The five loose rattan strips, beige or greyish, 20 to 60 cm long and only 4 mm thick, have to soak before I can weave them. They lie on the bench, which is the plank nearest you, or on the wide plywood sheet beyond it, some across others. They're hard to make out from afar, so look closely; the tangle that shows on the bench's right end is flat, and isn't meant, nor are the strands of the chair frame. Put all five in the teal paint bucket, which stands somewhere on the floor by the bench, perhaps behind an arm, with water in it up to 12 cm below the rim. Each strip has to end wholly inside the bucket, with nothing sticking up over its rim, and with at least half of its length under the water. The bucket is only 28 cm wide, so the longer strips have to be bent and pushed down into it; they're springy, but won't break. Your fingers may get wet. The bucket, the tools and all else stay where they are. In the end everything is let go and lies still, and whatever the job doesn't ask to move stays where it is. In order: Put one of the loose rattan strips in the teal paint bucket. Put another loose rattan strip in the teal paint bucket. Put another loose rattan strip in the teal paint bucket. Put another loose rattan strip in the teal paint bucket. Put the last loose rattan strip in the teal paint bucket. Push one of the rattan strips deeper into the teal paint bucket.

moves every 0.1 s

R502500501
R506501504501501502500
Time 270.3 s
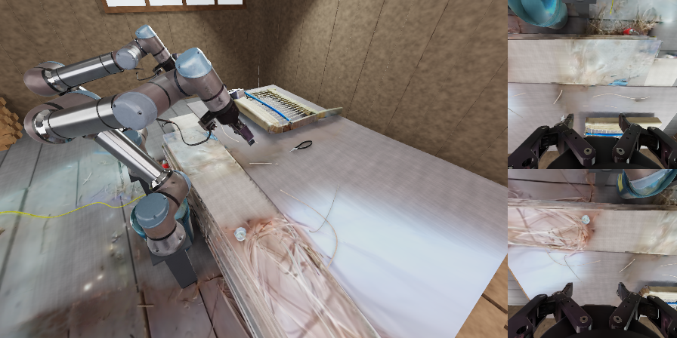C541 R494601407541587528445500583088 L405603549539588526446498584088

R514504508502502504500
R523507514502503507500
R533511522503505510500
R542517532503506513500
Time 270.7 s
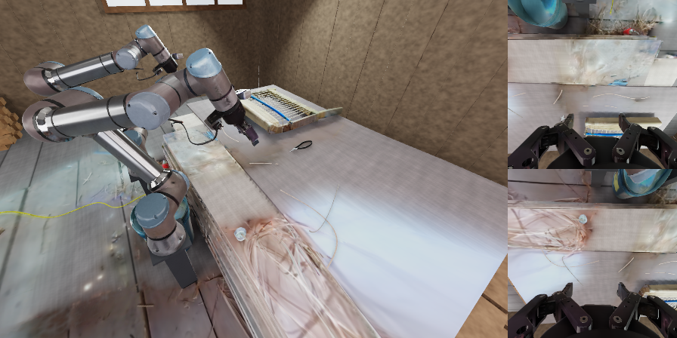C541 R499602410537588528447495585088 L405603549539588526446498584088

R551525544503508515500
R557535558502509517500
R560547573501510518500
R560560588500511519500
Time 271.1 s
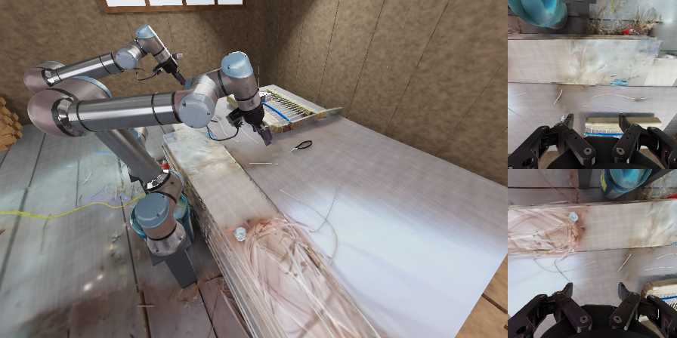C541 R512610422526592528454486588088 L405603549539588526446498584088

R557574604498512519500
R542561585498510515500
R535572595496510514500
R525584606495511514500
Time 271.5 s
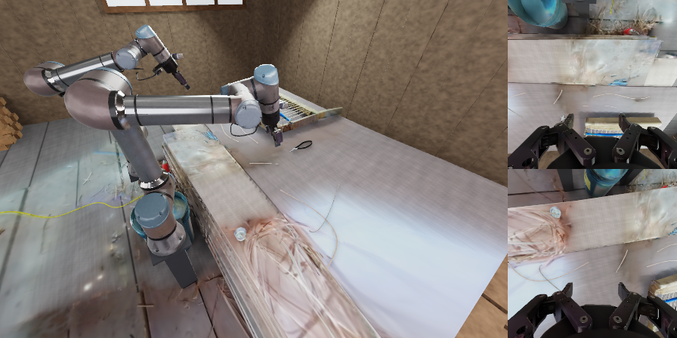C541 R524626444515596525465482592088 L405603549539588526446498584088

R517569586495509510500
R509585600494510511500
R499598610492510510500
R496581589494508508500
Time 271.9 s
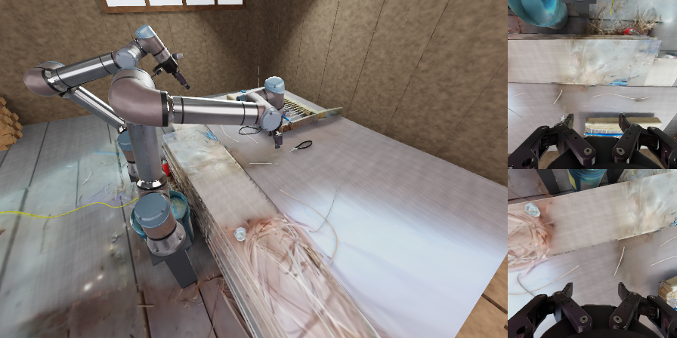C541 R527646468508598519474483595088 L405603549539588526446498584088

R486595599492509508500
R487571573494507505500
R476586583493508505500
R465598589492508505500
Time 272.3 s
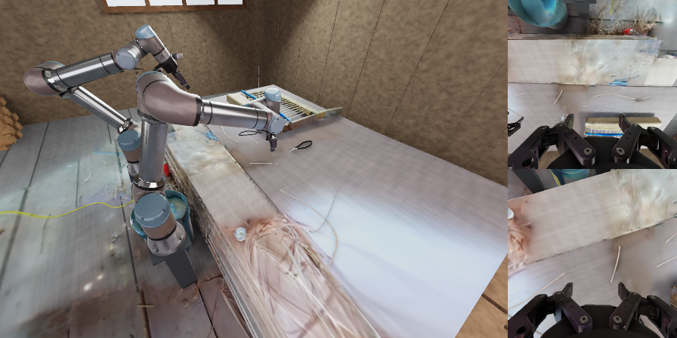C541 R523666488503599513481488597088 L405603549539588526446498584088

R470581572493507504500
R460591576492507503500
R454594573492507503500
R462575557494506502500
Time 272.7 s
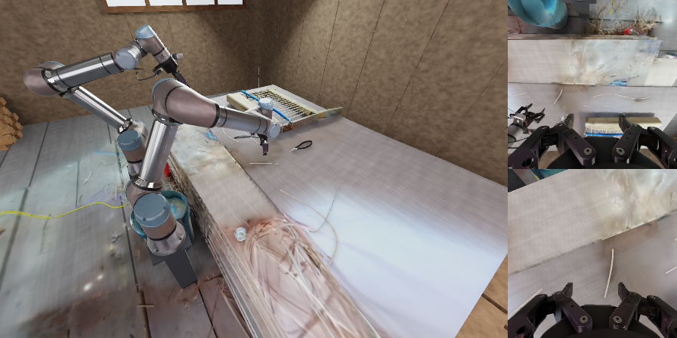C541 R515687507501600507487494599088 L405603549539588526446498584088

R458577555494506501500
R458572548494505501500
R460566542495505500500
R467553533496503500500
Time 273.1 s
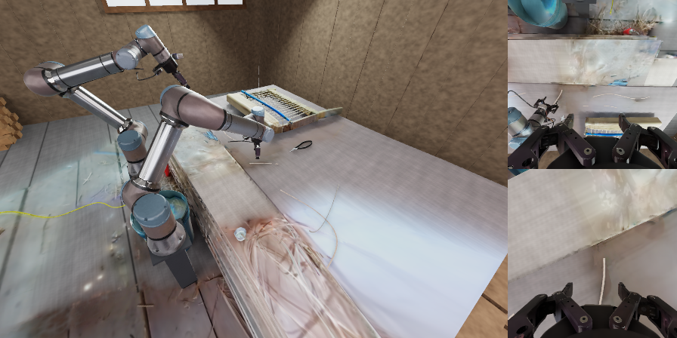C541 R505705518500600502492498600088 L405603549539588526446498584088

R477536522497502500500
R486521513
R493511507
R497506504
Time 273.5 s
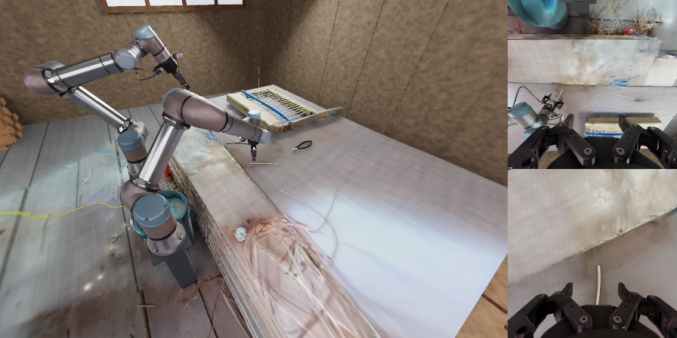C541 R501711522500600500493500600088 L405603549539588526446498584088

R499503502
R499501502
R500500501
hold
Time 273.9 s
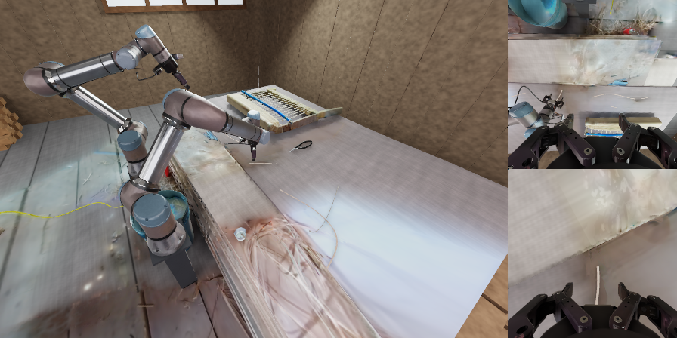C541 R500712523500600500493500600088 L405603549539588526446498584088

hold
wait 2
R501500500500500500460
R501501500500500500460
R501502500500500500460
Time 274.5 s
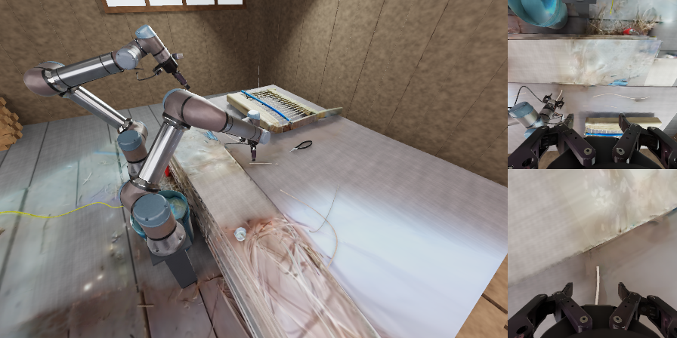C541 R500712523500600500493500600081 L405603549539588526446498584088

R501503501
R501504501500500500460
R501505501500501500460
R501505501500501500468
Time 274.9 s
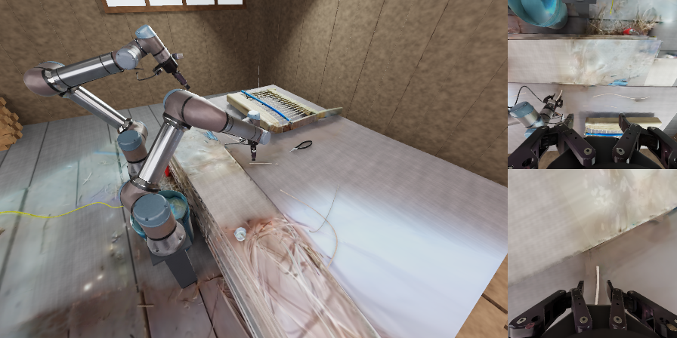C541 R500713523500600500493500600043 L405603549539588526446498584088

R501505501500501500468
R501505502500500500478
R500505502500500500491
R500505502
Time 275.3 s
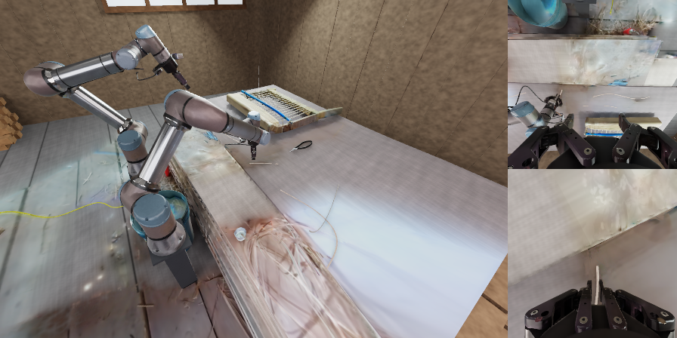C541 R501714524500600500494500600016 L405603549539588526446498584088

R500504502
R500504502
R500504502
R500505502
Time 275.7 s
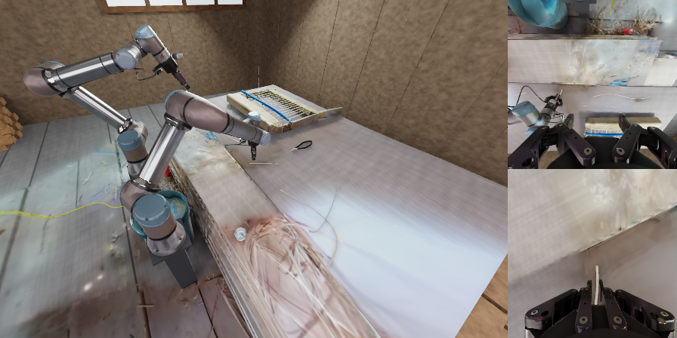C541 R501714524500600500494500600016 L405603549539588526446498584088

R500505502
R500505502
R500505502
R500505502
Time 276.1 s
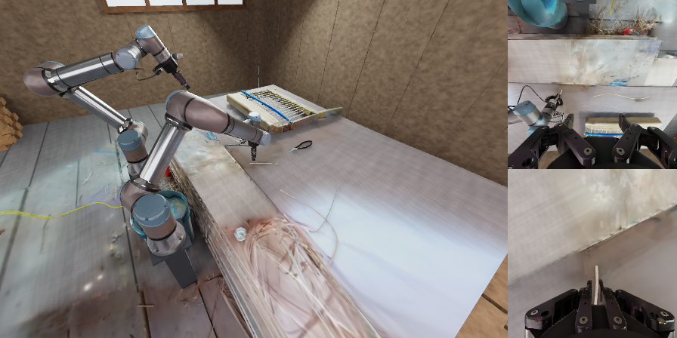C541 R501715524500600500494500600016 L405603549539588526446498584088

R500505502
R500504502
R500504502
R500504502
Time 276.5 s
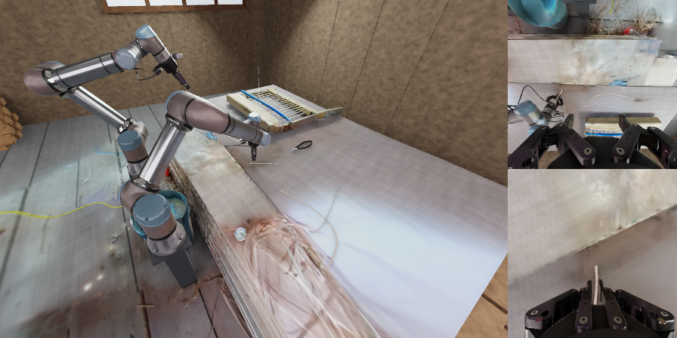C541 R501716525500600500494500600016 L405603549539588526446498584088

R500505502
R500505502
R500505502
R500505502
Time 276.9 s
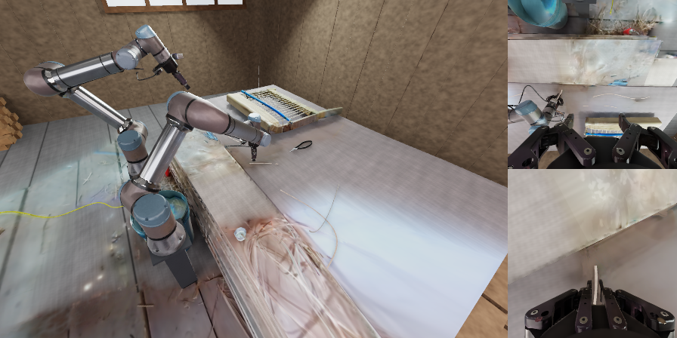C541 R501717525500600500494500600016 L405603549539588526446498584088

R500505502
R500505502
R500505502
R500504501
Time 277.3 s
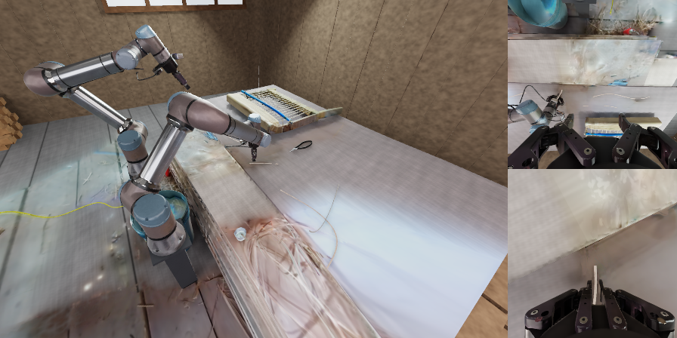C541 R501718525500600500494500600016 L405603549539588526446498584088

R500504501
R500504501
R500504501
R500504501
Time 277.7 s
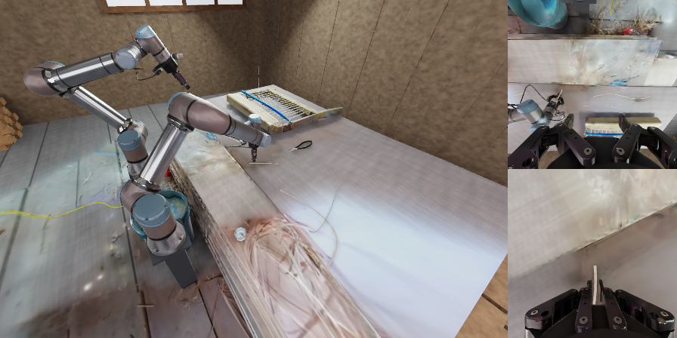C541 R502719525500600500494500600016 L405603549539588526446498584088

R499505500
R499505500
R499505500
R499505500
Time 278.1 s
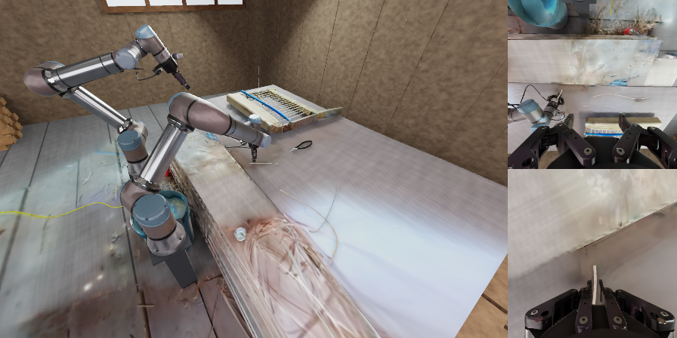C541 R502720526500600500494500600016 L405603549539588526446498584088

R499506500
R499506500
R499506500
R499506500
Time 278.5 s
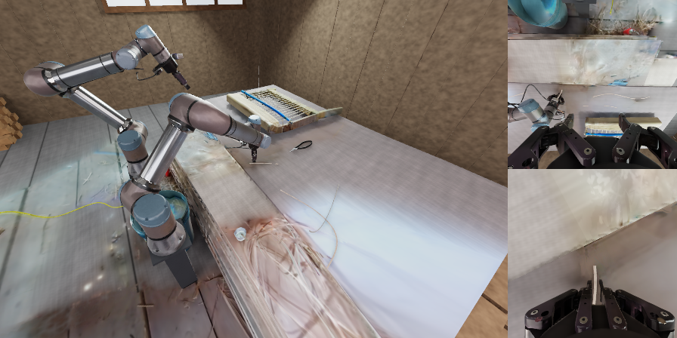C541 R502721526500600500494500600016 L405603549539588526446498584088

R499506500
R499506500
R499506500
R499506500
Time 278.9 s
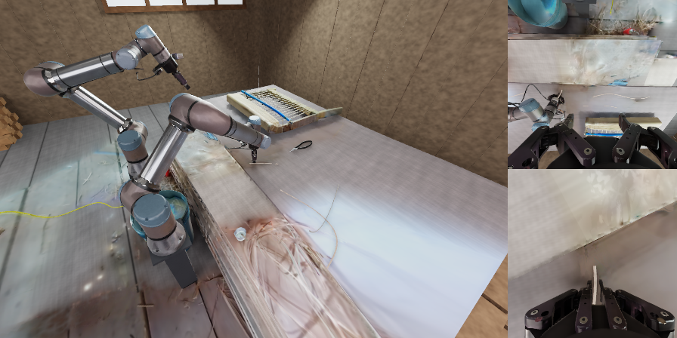C541 R502722526500600500494500600016 L405603549539588526446498584088

R499506499
R499505499
R499505499
R498506499
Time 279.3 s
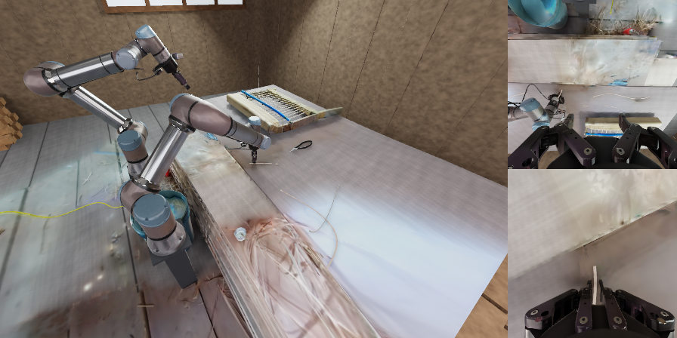C541 R502723526500600500494500600016 L405603549539588526446498584088

R499506499
R499506500
R499506500
R499506500
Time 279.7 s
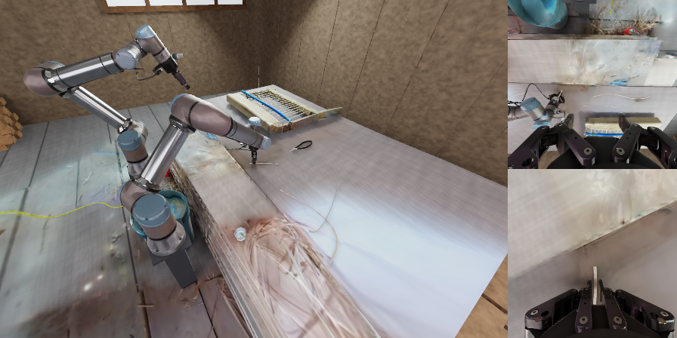C541 R502724526500600500494500600016 L405603549539588526446498584088

R499506500
R499506500
R499505500
R499505500
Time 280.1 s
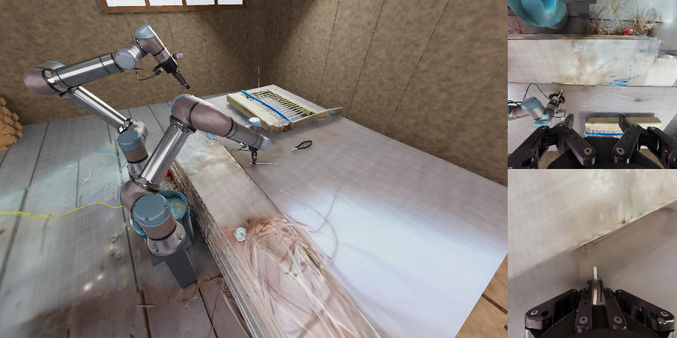C541 R502725526500600500494500600016 L405603549539588526446498584088

R499505500
R499506500
R499506500
R499506500
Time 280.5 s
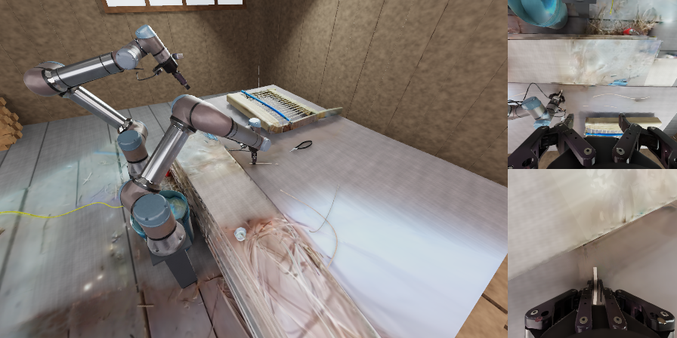C541 R502726526500600500494500600016 L405603549539588526446498584088

R499506500
R500500500
hold
R500499500
R499498499
hold
R499498500500500500485
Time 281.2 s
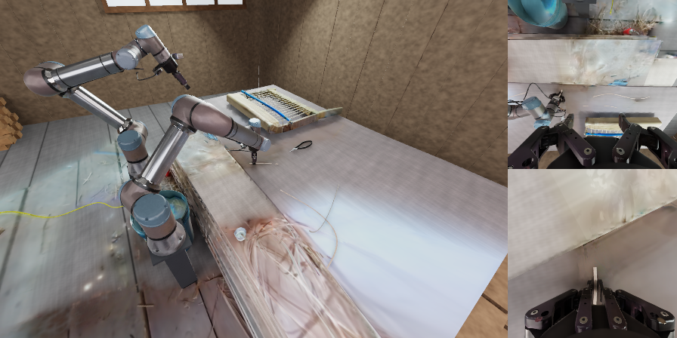C541 R502726526500600500494500600016 L405603549539588526446498584088

R499499500500500500485
R500499500500500500485
hold
hold
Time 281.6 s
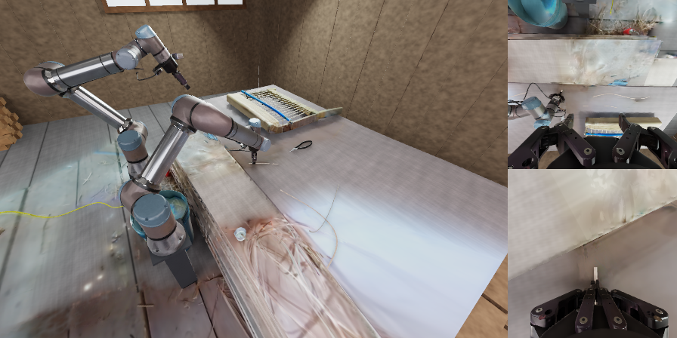C541 R502726526500600500494500600003 L405603549539588526446498584088

hold
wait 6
R500478500
R500456500
R500436500
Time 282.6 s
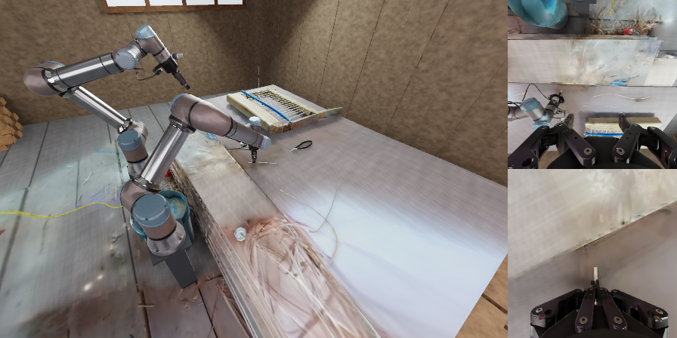C541 R502721525500600499494501600003 L405603549539588526446498584088

R500422500
R500415500
R500412500
R500432500
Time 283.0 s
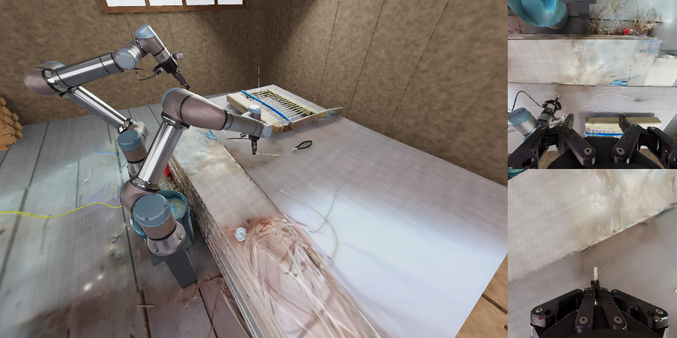C541 R502702526500600499494500600003 L405603549539588526446498584088

R500453500
R500473500
R500486500
R500494500
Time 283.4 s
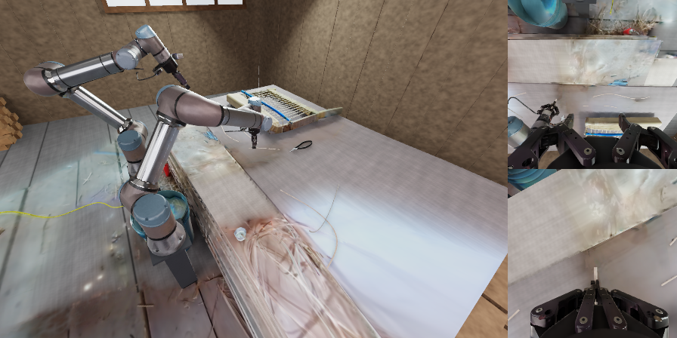C541 R502692526500600500494500600003 L405603549539588526446498584088

hold
R500504500
R500506500
R500506500
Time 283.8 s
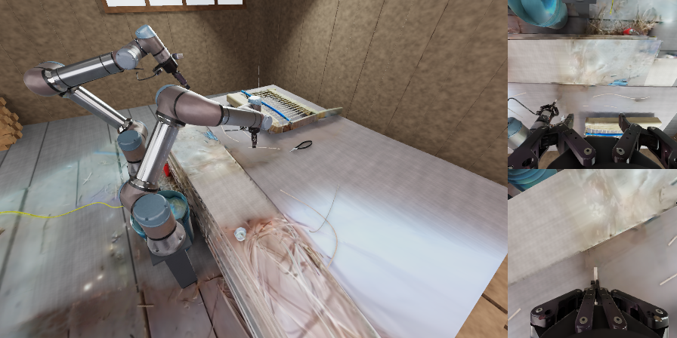C541 R502691526500600500494500600003 L405603549539588526446498584088

R500506500
R499506500
R499504499
R499502500
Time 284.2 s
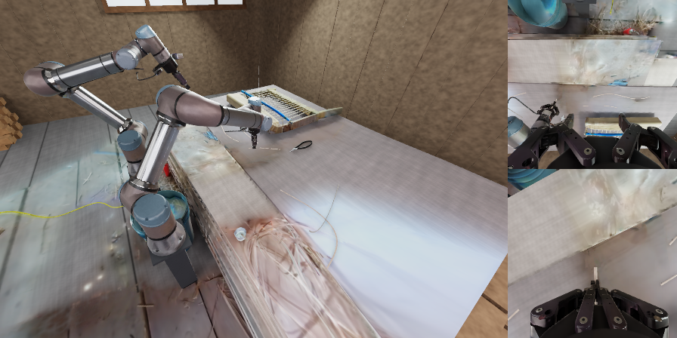C541 R502693526500600500494500600003 L405603549539588526446498584088

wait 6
R501498500
hold
R495497500500499500498
R477493499500494500498
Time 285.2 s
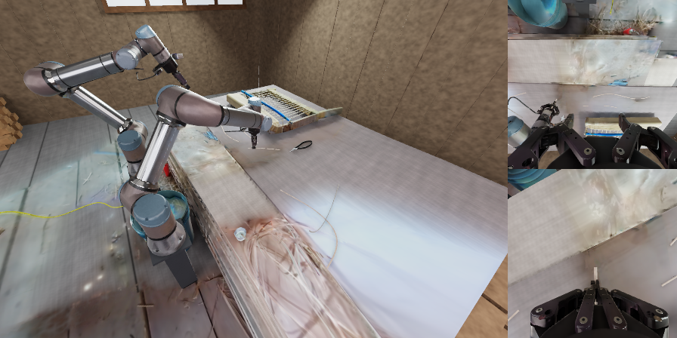C541 R501693526500600499493501600003 L405603549539588526446498584088

R449488496499488500498
R415482489499479501498
R381477479498471502498
R399481481498475502498
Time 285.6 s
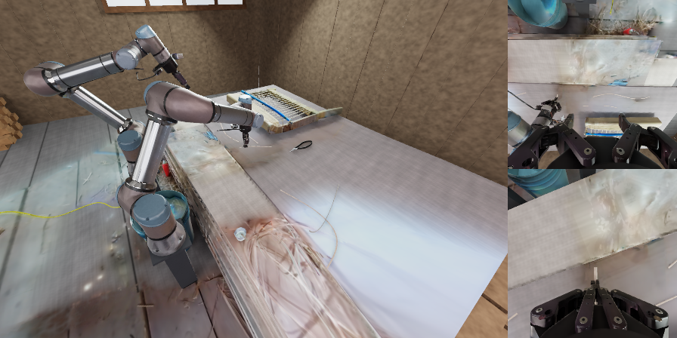C541 R484689524499600498479501598003 L405603549539588526446498584088

R377479468497469502498
R358480452497464502498
R383484457497470502498
R364485438497464502498
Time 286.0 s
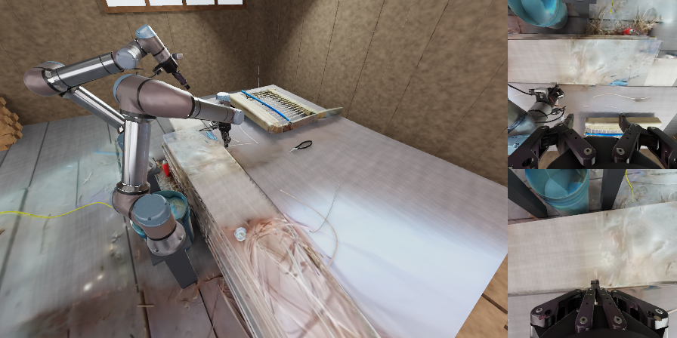C541 R454684516498600496454503589003 L405603549539588526446498584088

R400490450498473502498
R380492428497465502498
R410496442498473502498
R390499416497465503498
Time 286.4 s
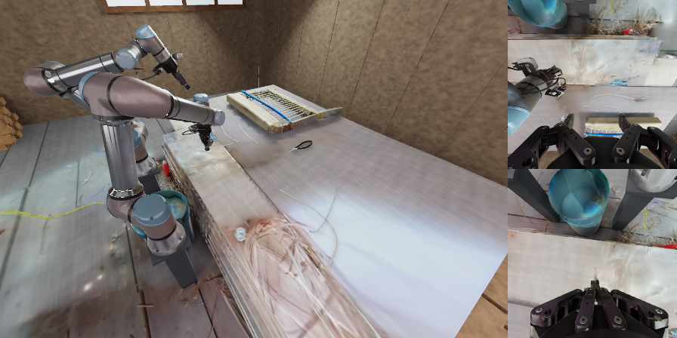C541 R427682502498600493433504574003 L405603549539588526446498584088

R417500433498473502498
R400504406497466503498
R425505426497474502498
R413510400497467502498
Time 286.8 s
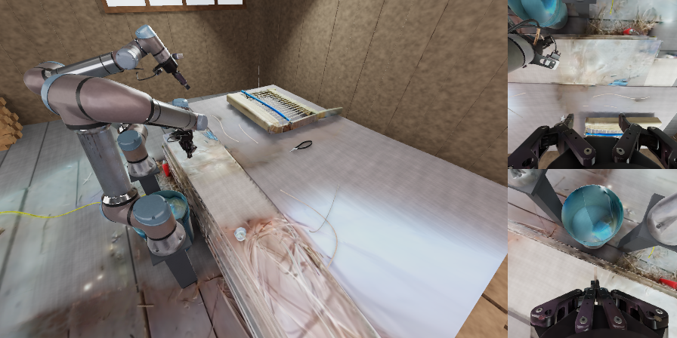C541 R405682483498600490417504555003 L405603549539588526446498584088

R435509421497474502498
R428516397497468502498
R428522379496463503498
R443520399497469502498
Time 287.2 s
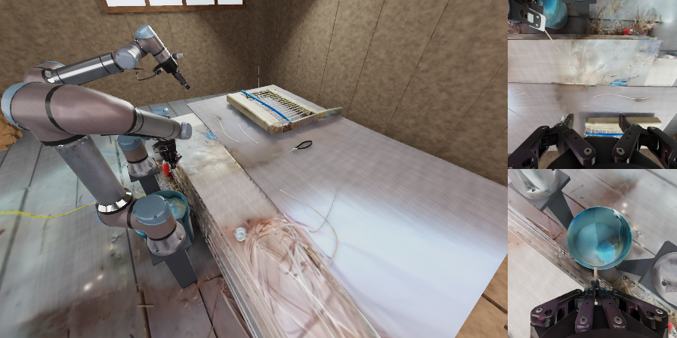C541 R387685460499599487405503532003 L405603549539588526446498584088

R446525389496467502498
R454528388496467502498
R461530389496468502498
R470529399497471502498
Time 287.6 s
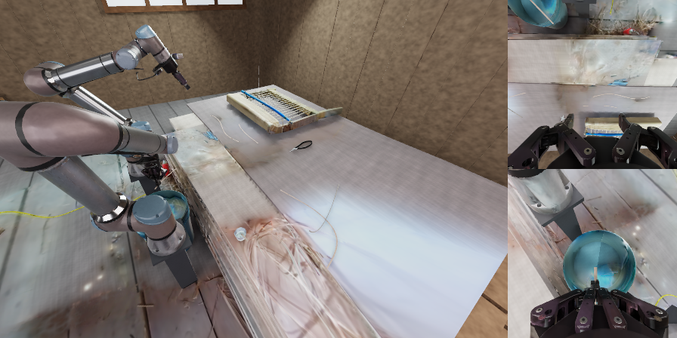C541 R375691433501599484400502505003 L405603549539588526446498584088

R480524421498478502498
R488517448498485501498
R494511469499491501498
R497507484499496501498
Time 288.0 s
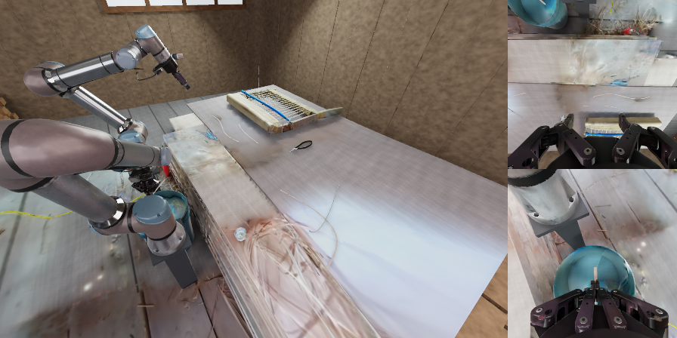C541 R371695419502599483400500490003 L405603549539588526446498584088

R499504492
R499502496
R499501498
hold
